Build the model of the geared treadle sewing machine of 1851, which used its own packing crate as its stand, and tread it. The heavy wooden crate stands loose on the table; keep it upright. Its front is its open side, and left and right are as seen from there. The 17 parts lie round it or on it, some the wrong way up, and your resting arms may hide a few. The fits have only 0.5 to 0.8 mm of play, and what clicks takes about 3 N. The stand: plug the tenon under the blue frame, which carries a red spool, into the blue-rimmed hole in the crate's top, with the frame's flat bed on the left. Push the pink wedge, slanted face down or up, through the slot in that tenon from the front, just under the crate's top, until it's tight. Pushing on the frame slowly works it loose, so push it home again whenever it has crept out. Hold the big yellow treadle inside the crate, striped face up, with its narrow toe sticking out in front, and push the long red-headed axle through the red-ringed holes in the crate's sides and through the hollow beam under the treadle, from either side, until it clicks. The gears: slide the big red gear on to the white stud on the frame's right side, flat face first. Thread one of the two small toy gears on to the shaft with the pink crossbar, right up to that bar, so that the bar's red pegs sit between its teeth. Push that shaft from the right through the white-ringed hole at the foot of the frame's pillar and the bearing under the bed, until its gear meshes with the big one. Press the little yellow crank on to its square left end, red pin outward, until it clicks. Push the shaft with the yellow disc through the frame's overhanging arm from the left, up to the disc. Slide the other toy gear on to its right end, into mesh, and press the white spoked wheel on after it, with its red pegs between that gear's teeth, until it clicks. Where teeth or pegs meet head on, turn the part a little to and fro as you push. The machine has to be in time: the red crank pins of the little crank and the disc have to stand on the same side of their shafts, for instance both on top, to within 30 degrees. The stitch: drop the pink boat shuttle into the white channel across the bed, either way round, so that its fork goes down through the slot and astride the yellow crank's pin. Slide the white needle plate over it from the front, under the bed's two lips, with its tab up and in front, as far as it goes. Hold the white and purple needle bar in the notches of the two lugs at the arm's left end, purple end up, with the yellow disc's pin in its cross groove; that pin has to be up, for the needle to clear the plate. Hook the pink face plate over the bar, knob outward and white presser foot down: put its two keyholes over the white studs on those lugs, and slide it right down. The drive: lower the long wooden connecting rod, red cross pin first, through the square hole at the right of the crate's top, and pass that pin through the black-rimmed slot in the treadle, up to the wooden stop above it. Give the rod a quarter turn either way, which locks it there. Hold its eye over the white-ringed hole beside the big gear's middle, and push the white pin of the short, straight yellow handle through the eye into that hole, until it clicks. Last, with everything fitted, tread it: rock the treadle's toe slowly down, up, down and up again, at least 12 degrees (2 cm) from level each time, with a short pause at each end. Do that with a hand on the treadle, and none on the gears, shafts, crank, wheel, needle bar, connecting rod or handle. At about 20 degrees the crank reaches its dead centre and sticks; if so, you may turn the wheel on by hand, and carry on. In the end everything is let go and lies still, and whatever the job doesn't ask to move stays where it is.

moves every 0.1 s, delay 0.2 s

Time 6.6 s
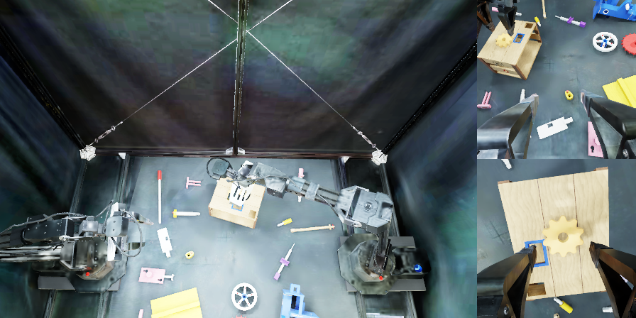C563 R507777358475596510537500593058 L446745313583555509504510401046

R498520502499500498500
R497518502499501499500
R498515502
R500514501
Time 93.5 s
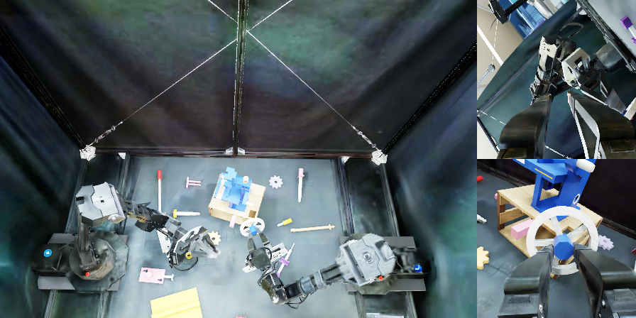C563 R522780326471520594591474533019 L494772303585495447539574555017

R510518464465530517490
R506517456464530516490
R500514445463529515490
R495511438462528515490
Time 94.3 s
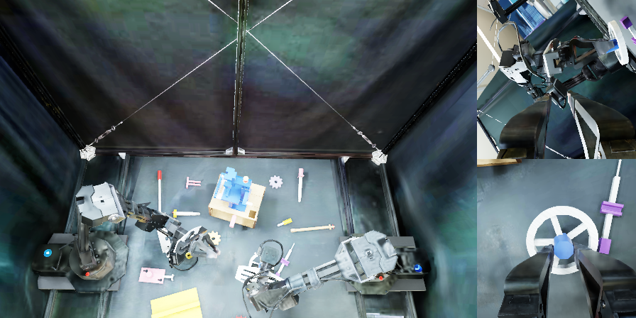C563 R528795296513587547594504465019 L494772303585495447539574555017

R490512474487507504490
R494505489494503503490
R496499496
R498499499
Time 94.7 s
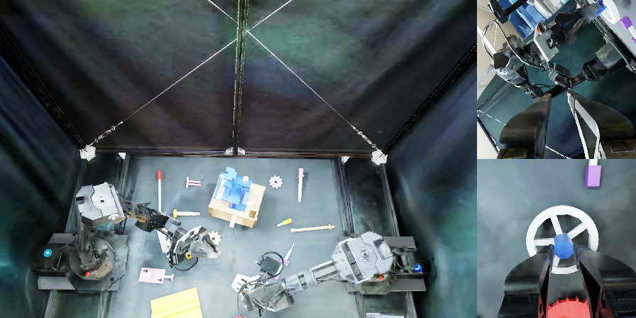C563 R525800281513597522587499451019 L494772303585495447539574555017

R498498499
R498498499
R498498499
R499498500
R499498500
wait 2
R503506497500499499490
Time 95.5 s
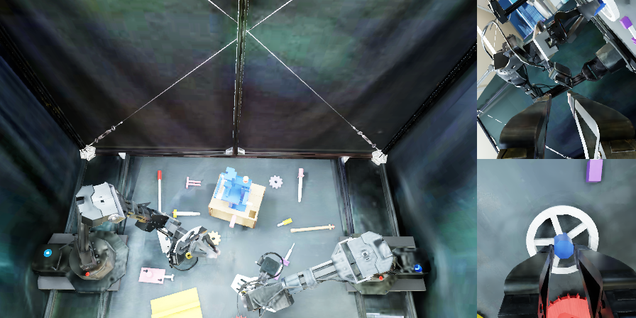C563 R525800280512597521587500451019 L494772303585495447539574555017

R506513494500498498490
R506517494501498498490
R506520495501498498490
R506515496501498498490
R505510499
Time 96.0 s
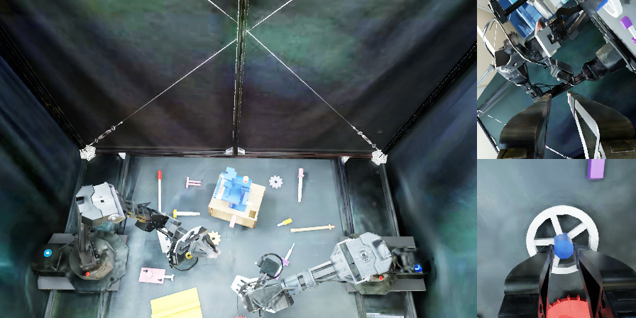C563 R525802279512597521587500451019 L494772303585495447539574555017

R505506499501499498514
R505506499501499498513
R505506499501499498510
R505506499
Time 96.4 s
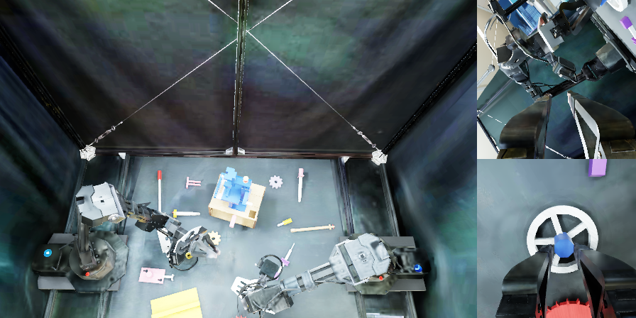C563 R525804279512597521587500451026 L494772303585495447539574555017

R504505499
R503503499
R497488497500499501500
R493474495499498502500
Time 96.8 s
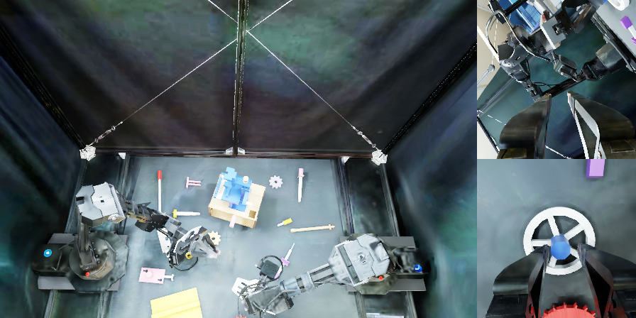C563 R526805279513597522588499452031 L494772303585495447539574555017

R490471496499500502500
R488472499499502503500
R491480499499502503500
R493485500498501503500
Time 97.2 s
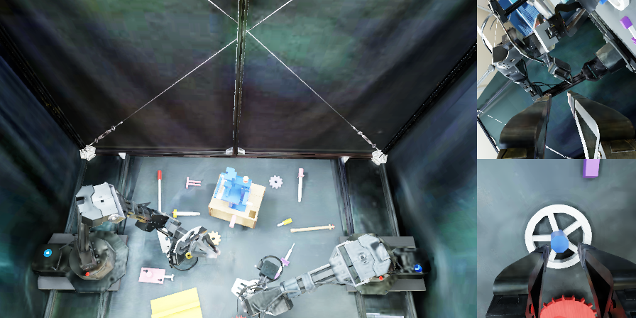C563 R525801278514596523588498452031 L494772303585495447539574555017

R494488500498501503500
R493488499498500503500
R493488500499500503500
R494489500499500503500
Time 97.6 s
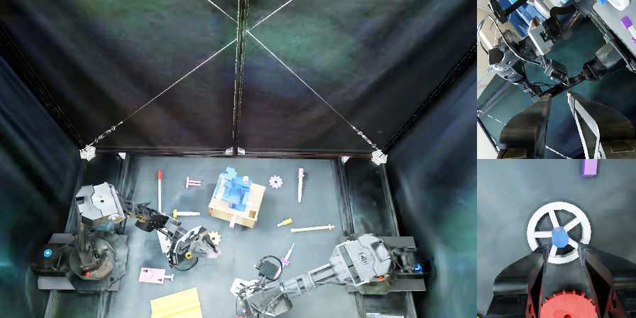C563 R525800278515596522588498452031 L494772303585495447539574555017

R495491500
R497495501
R498498502
hold
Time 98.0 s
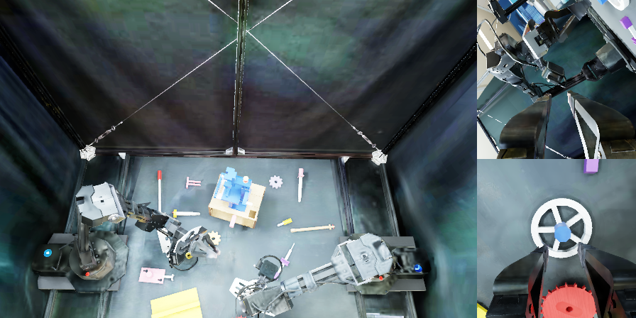C563 R524797278512597521587500452031 L494772303585495447539574555017

hold
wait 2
R501477501501500499509 L502498501
R500454502502499499509 L504496502501500498500
R493440514502500503505 L504496503
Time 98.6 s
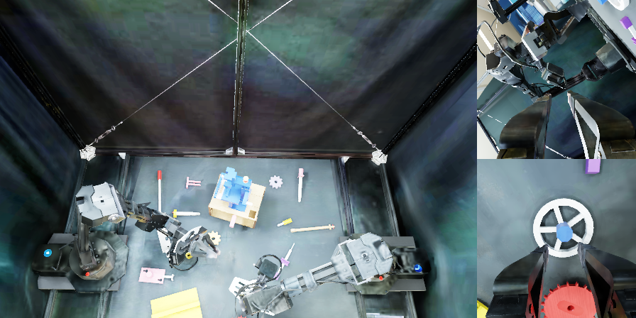C563 R523796278512597521588499452033 L494772303585495447539574555017

R485438525502500507500 L504496503
R474453543505498514500 L497504494498508506508
R467468554507495519500 L489511487495516514508
R463476560509492522500 L492520471494524524505
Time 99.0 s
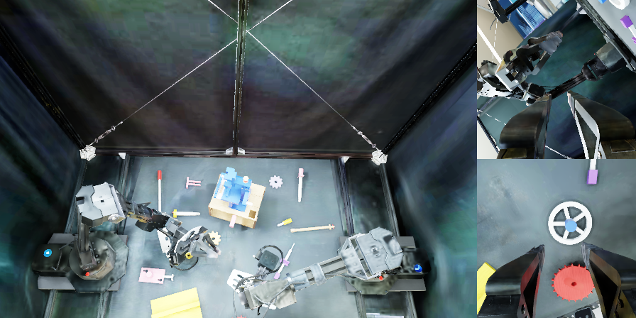C563 R520777283507597524588505453039 L494772303584495446539574554018

R464478562511491522500 L499523458495527529500
R466476562513489521500 L506524451500526531500
R468475562515487521500 L509524449504525532500
R473471562517485520500 L517525453510518533500
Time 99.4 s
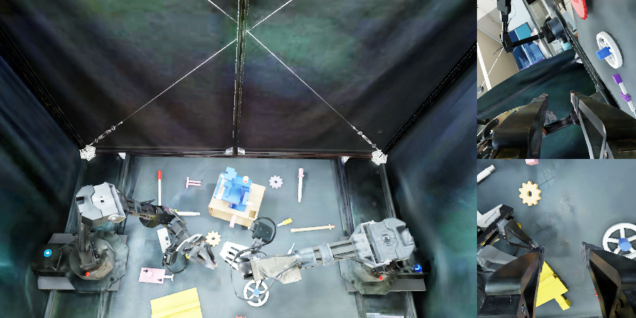C563 R506766304479592532587533463039 L491780293566512426525590537024

R475468562519484520500 L523526454515513534500
R480463560523482519500 L530527455518507527500
R483460558526480518500 L534528456518502520500
R490457551529476517500 L530526463513500511500
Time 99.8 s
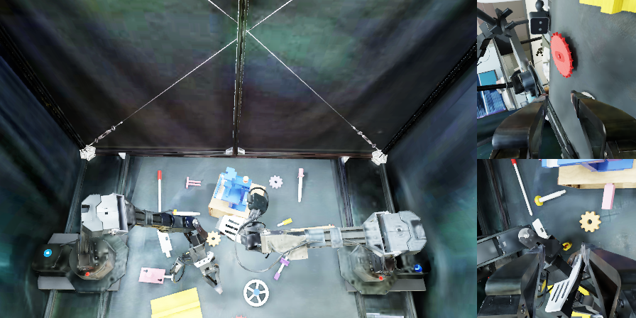C563 R496755325450575543579560487039 L496790276537543417491590542024

R495456545532473515500 L525522469508499504500
R503460532534470512500 L517511483504499500500
R509467521535469509500 L511502493
R516479505535467506500 L508495498
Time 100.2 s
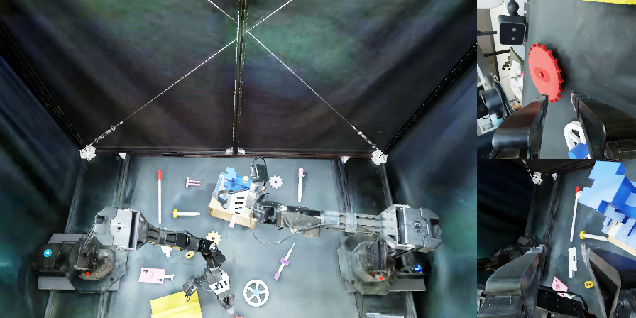C563 R493738344423545546562572532039 L504800264527559424477580555024

R520491493534467502500 L507494499
R528509481532466499500 L507493499
R533521472530465497500 L507493499
R540536465526464496500 L505494499
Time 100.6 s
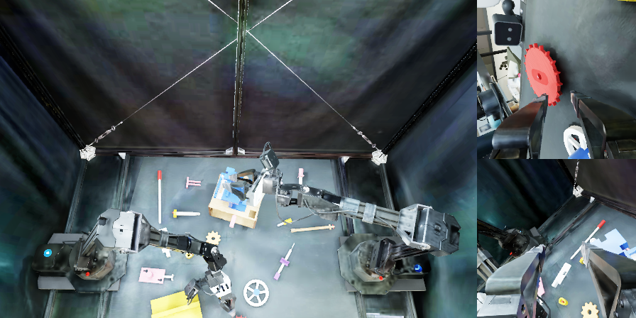C563 R499728348406522527534550579039 L505801263528560425476580555024

R544547461523464494500 L503496499
R545554459517467495500 L502497499
R545556459512470495500 L501498498
R541560462506476497500 L501498499
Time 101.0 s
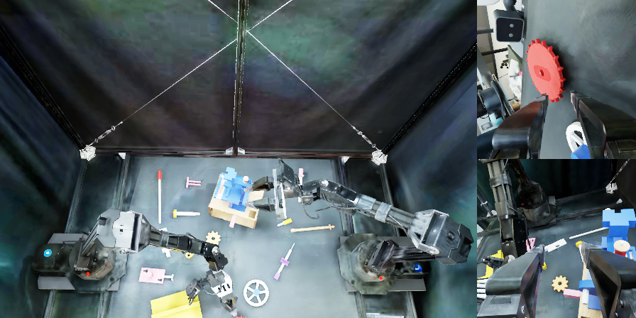C563 R513738337403522493497516599039 L506800263529560425477580555024

R537562466502480498500
R524554475499487499500 L498498503
R513544483498493500500 L496497507500500499500
R505528490497498500500 L495497506
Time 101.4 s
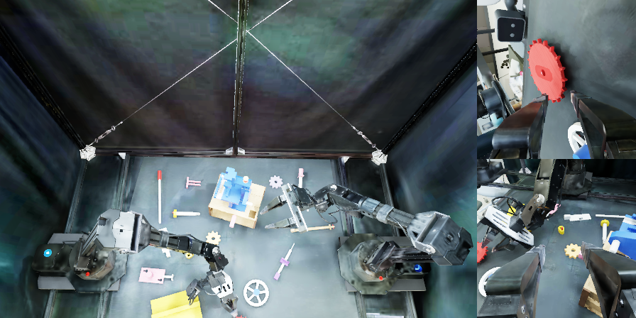C563 R527755326409527469468501595039 L506800263529560425477580555024

R502517495495500499500 L496499505
R501511497494500498500 L497501505
R500510497494500498500 L497501505
R500510497495500498500 L496501504
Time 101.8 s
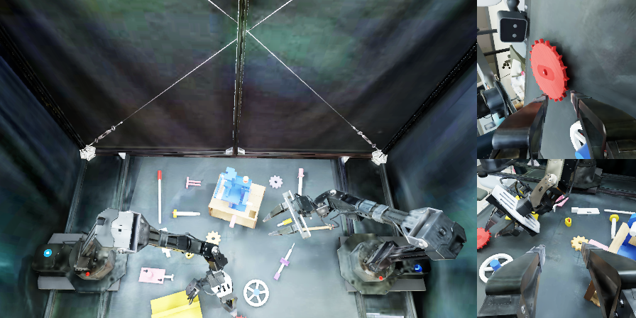C563 R530762323410526466464498593039 L506799263529559425479580555024

R500510497495500498500 L496501504
R500507498496500499500 L497500504
R500504498 L499500502
R501502499
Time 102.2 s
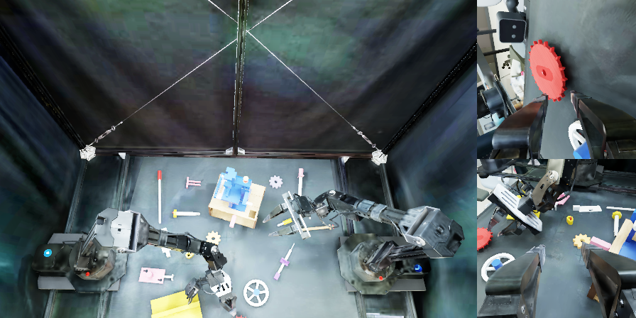C563 R530764323410526466465501594039 L505799264529559425478580555024

hold
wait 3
L503505496
L506508492500500498500
L507511490
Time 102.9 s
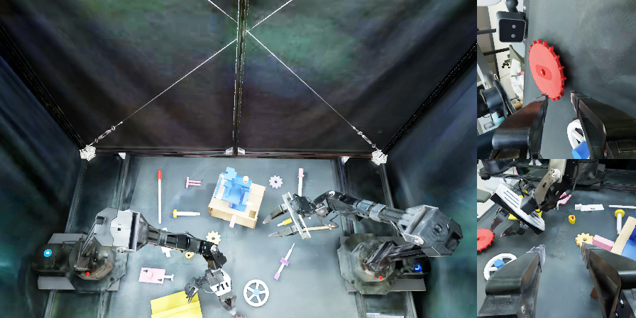C563 R530764322410526465465503593039 L505799264529559425478580555024

L505509490
L505508489
L505508489
L504507489
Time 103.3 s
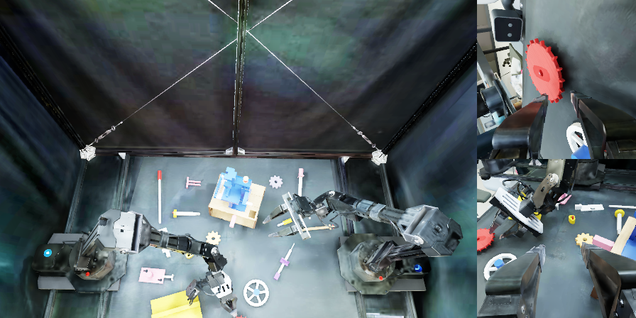C563 R530764322410526465465503593039 L506801263531559425479581555024

L504508489
L504508489
L504508489500501501500
L503507491
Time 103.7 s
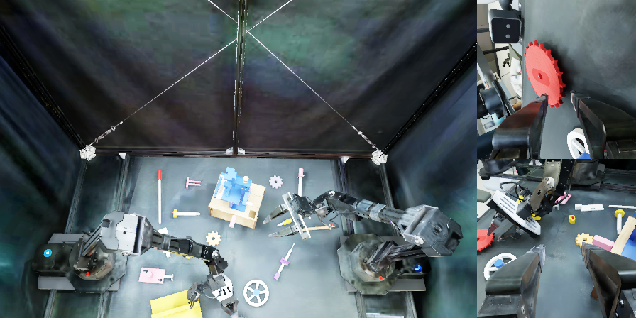C563 R530764322410526465465503593039 L507803261531559425479581555024

L503504493
L502503495
L502504495
L502504495
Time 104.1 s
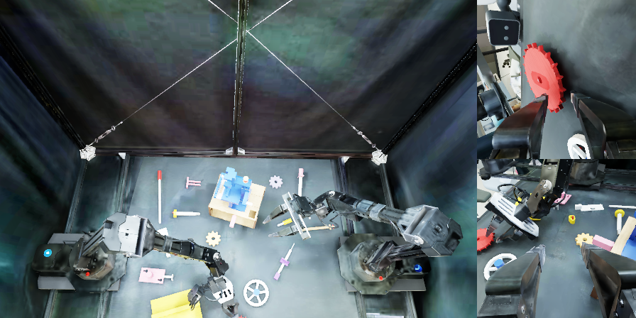C563 R530764322410526465465503593039 L507804260530559425479581555024

L502504495
L501502496
L500501498
hold
hold
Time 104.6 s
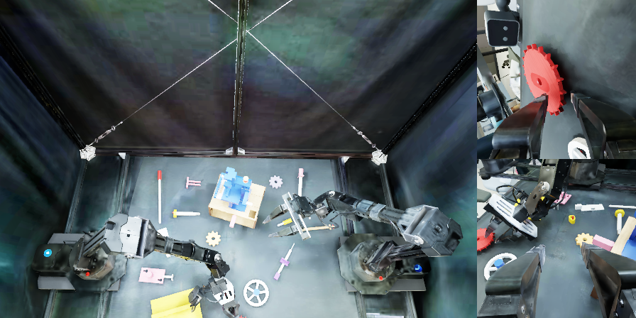C563 R530764322410526465464503593039 L508805259529559425479581555024

hold
L501495497
L501488494498500500500
L503486498498500498495
L505484504497499497495
L506483505497499496493
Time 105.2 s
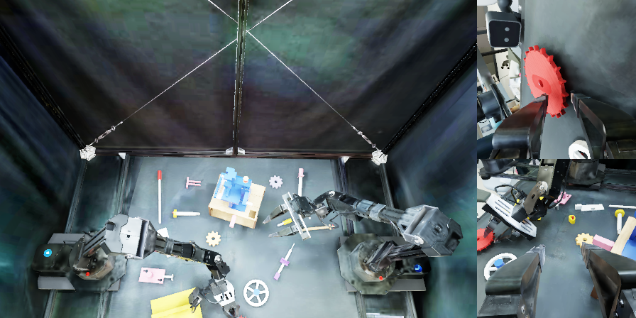C563 R530764322410526465464503593039 L508805258529559425478581555023

L505483503497499496500
L504483500497500496495
L503484497497501496500
L502486495497501497500
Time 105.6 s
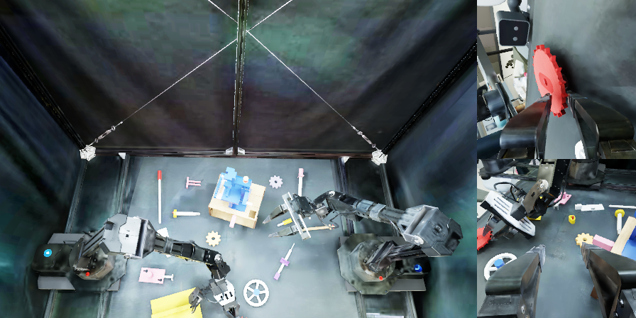C563 R530764322410526465464503593039 L508802257529557423479582553015

L502487497497500497500
L502486496497501497500
L502485495497501496500
L502488495497500497500
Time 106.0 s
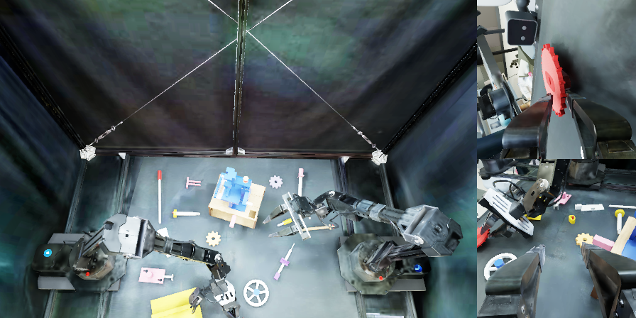C563 R530764322410526465464503593039 L509800256530554421480584550014

L502491496498500498500
L502493498
L501494498
L501494499
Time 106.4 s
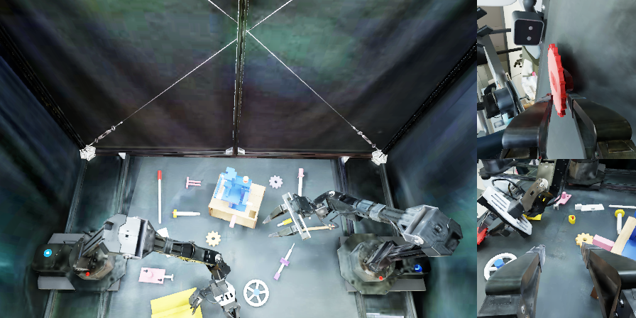C563 R530764322410526465464503593039 L509799255530552420481585548013

L501494499
L501494499
L501494499
L501495499
L501495500
L500496499
L500498500
hold
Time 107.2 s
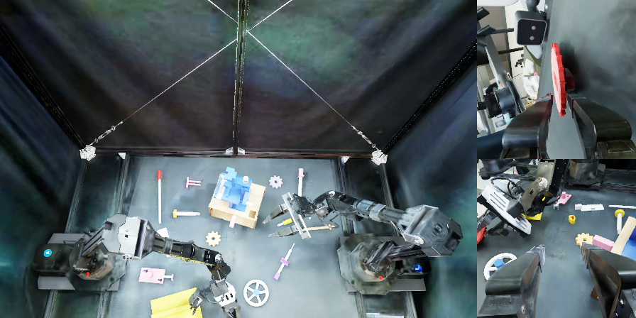C563 R530764322410526465464503593039 L509798255531551420481586548013

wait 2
L499500500
L499499500500500501500
L499498500500500501487
L499500500500500500487
hold
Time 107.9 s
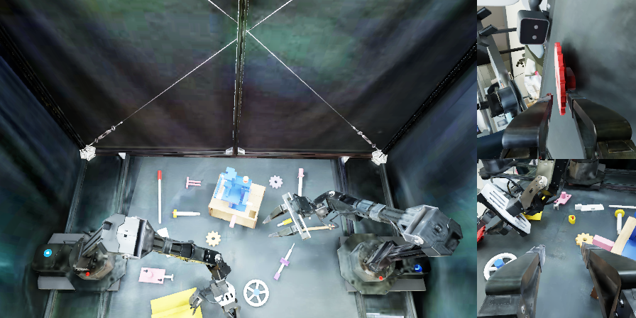C563 R530764322410526465464503593039 L509797255531551420482586548009

hold
hold
hold
L501493505
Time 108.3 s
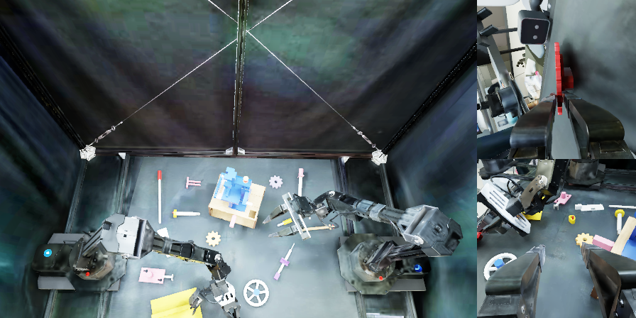C563 R530764322410526465464503593039 L509797255531551420482586548005

L502486509501499500496
L502472521505503493496
L502462531510508484496
L502461542516514476496
L502466547520517472496
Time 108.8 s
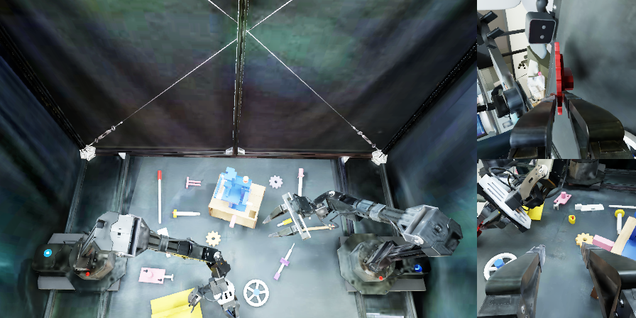C563 R530764322410526465464503593039 L509791257530552420489585551005

L501473548522519472496
L501477548524520473496
L500480550525520473496
L500481552526520474496
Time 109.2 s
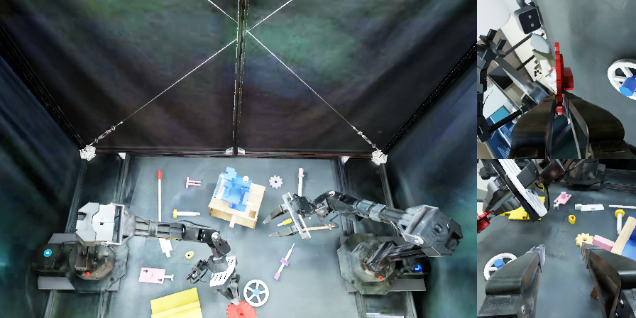C563 R530764322410526465464503593039 L509779271532560426529568567005

L499484555527520476496
L499485557528521477496
L496485558529521479496
L495485561531521480496
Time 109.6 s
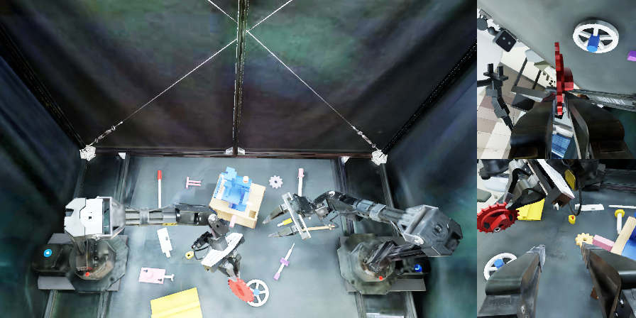C563 R530764322410526465464503593039 L508772287534571438565530570005

L495485560530520482496
L494485558528519485496
L496487545523515489496
L497489533518512492496
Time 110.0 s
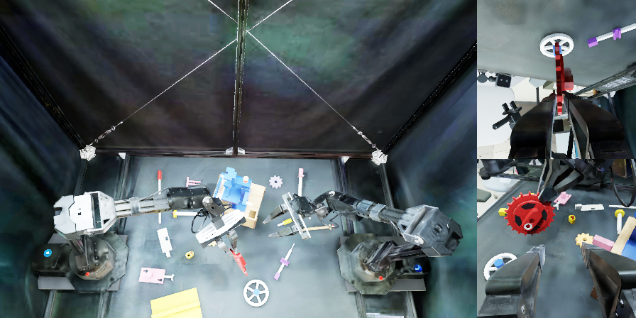C563 R530764322410526465464503593039 L505766306537581455585490552005

L500493519511507495496
L502497511505503497496
L503499508
L503500508
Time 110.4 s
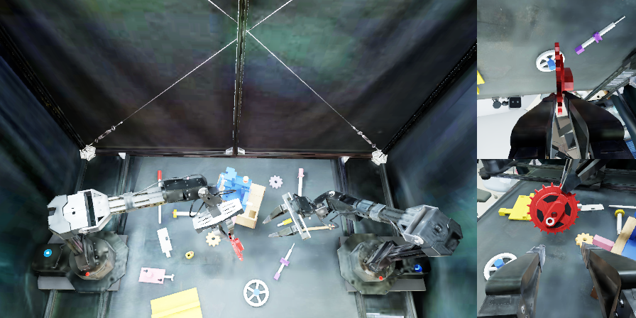C563 R530764322410526465464503593039 L503763314538585464590475537005

L503500508
L503500508
L502501506
L502501505
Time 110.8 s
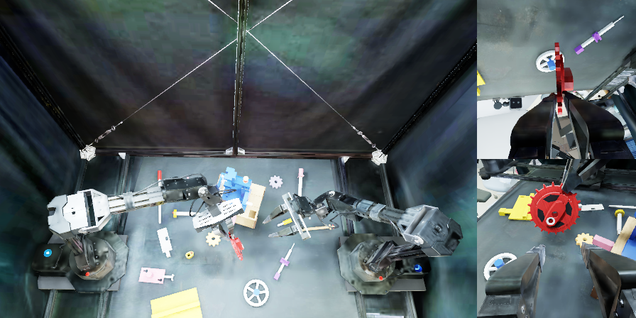C563 R530764322410526465464503593039 L503762315538585464590475536005

L501501502
hold
L500502500
L500502499
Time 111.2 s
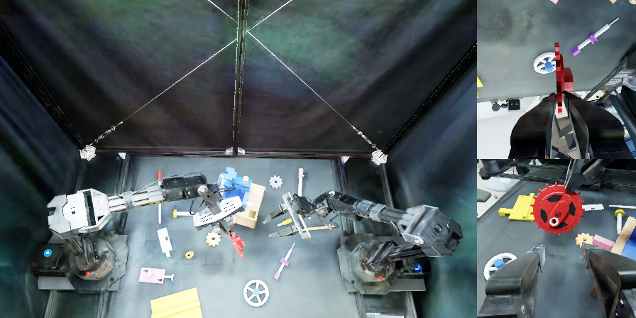C563 R530764322410526465464503593039 L504762316539585465589473536005

L500502499
L500502499
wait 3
R491499496489502495500
R483498494477504491500
R474500490469506488500
R469501490467508487500
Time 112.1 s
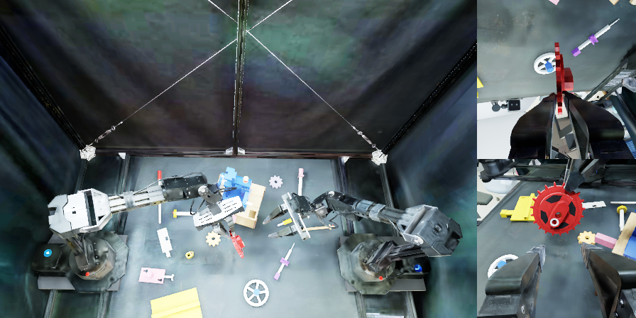C563 R529765322410527464467513593039 L504762316539585465589474536005

R469506489473507489500
R470510490480506491500
R480506495489503496500
R489500499496502499500
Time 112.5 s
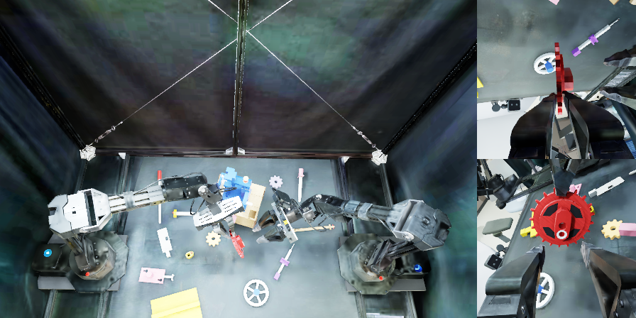C563 R520768317412528462480551584039 L504762316539585465589474536005

R495496502
R496495502
R496495502
R497495501
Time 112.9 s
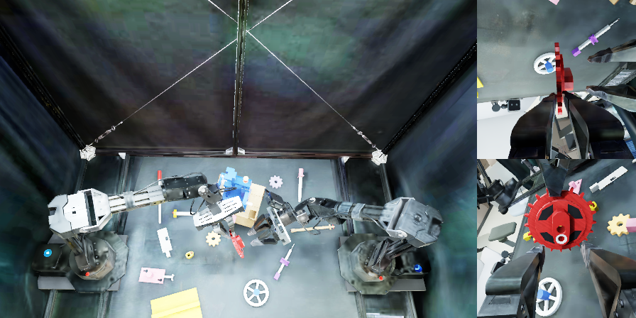C563 R517770316412528462484557580039 L504762316539585465589474536005

R497496500
R498497500
R499498500
hold
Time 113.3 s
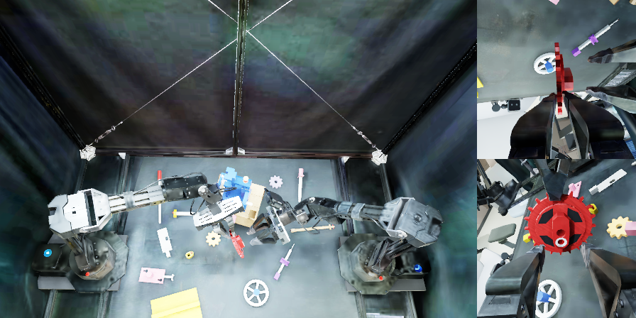C563 R516769316411528463484557581039 L504762316539585465589474536005

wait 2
R495502497501499500500
R491502496
R489504495501499501500
R490505495
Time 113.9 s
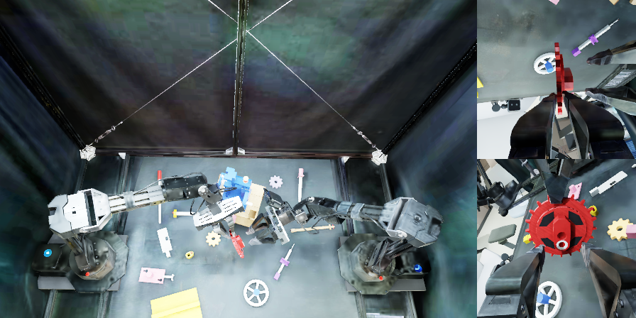C563 R515768316411527463484557581039 L504762316539585465589474536005

R494504498
R494503498
R493504498
R492504497
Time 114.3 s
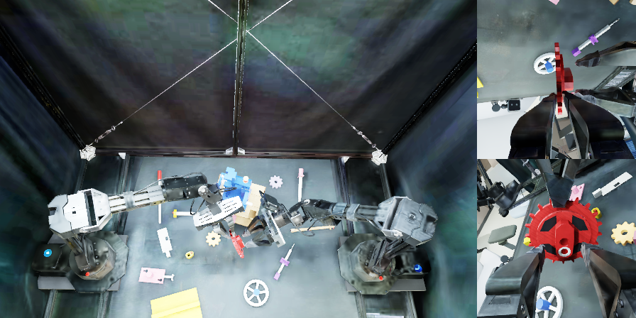C563 R512769314411527462483556581039 L504762316539585465589474536005

R493504497500500500500
R495503498
R498503499
hold
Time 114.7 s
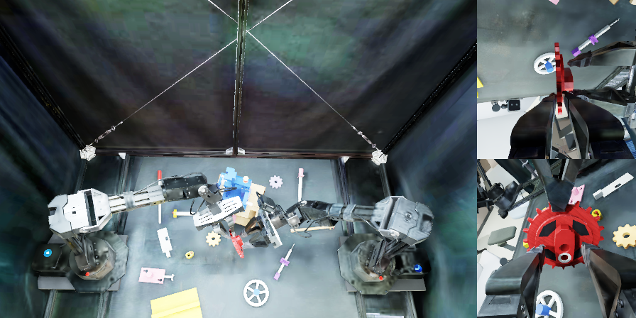C563 R510770314411527462483557580039 L504762316539585465589474536005

R500502500
R500502499
R500502499
hold
hold
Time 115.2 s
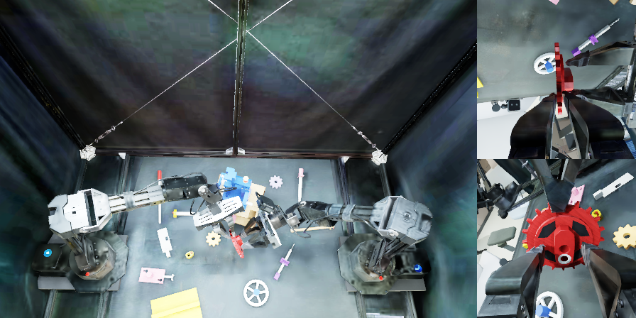C563 R510770313411527462483557581039 L504762316539585465589474536005

hold
hold
R500501500500500500470
R500501500500500500470
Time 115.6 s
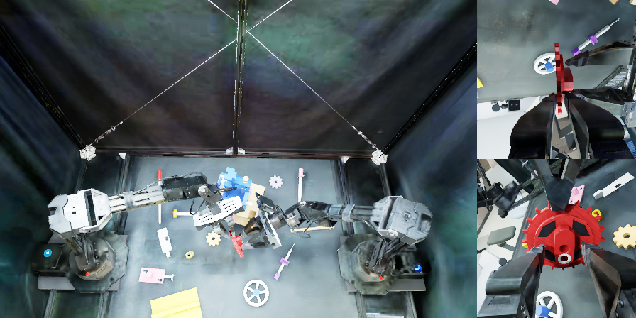C563 R509770313411527462483556581039 L504762316539585465589474536005

R500500500500500500482
R500499500500500500489
R500499500500500500489
R500499500500500500489
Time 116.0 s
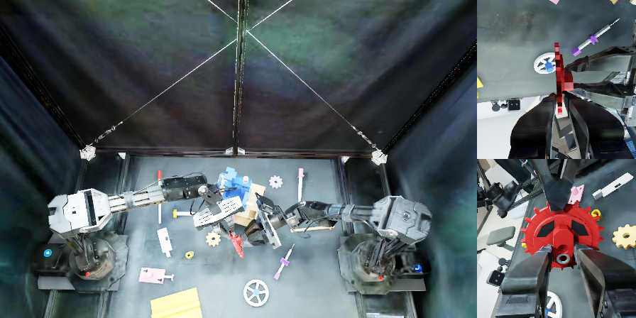C563 R509770313411527463483556581022 L504762316539585465589474536005

L500500500500500500516
L500501501500500501516
L496492504500499501512
L492482508
L488474511
L486468514501500499500
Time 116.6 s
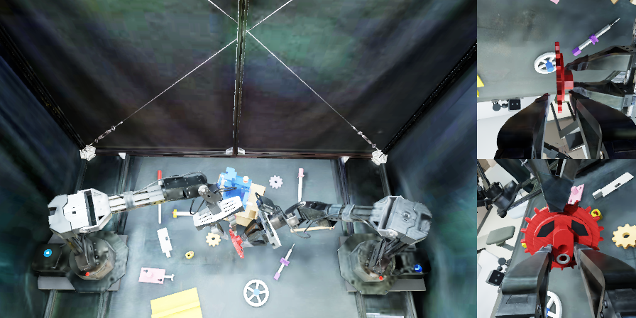C563 R509771313411527463483556581022 L503761316538585465590475536019

L491477509
L495488504
L498495501
L499496500
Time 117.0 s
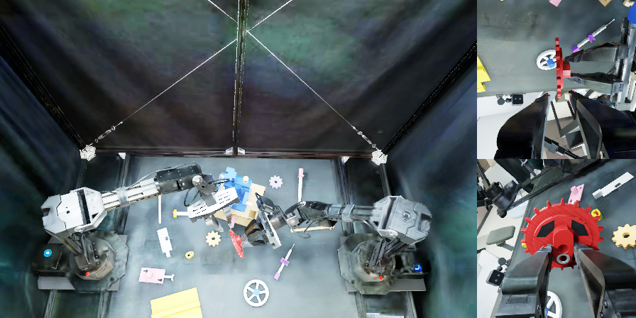C563 R509771313411527463483556581022 L500754320538586465590475536020

L499496500
L499496500
L500496500
hold
hold
